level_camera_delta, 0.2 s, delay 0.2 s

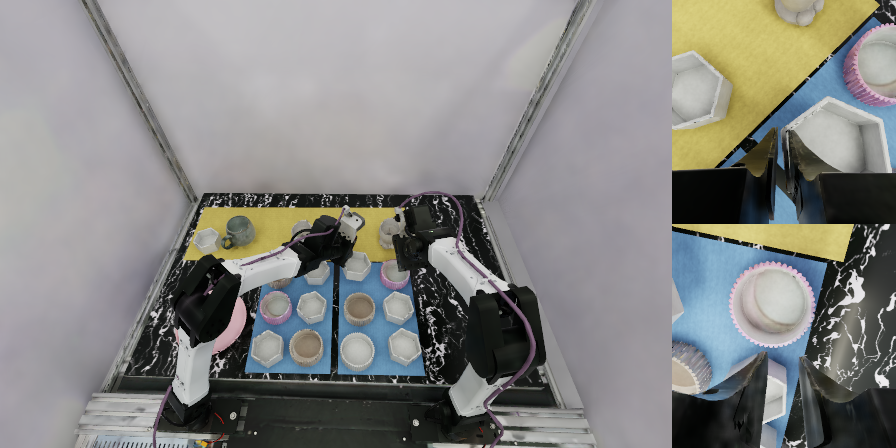R 186 771 494, -9 87 49, 98 0 18, 24. L 25 783 551, 59 56 58, 70 -1 -71, 6. Camera 885, -2 76 65, 100 2 0

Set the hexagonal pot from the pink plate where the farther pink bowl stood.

R500500500500500500501 L505548506501499499494
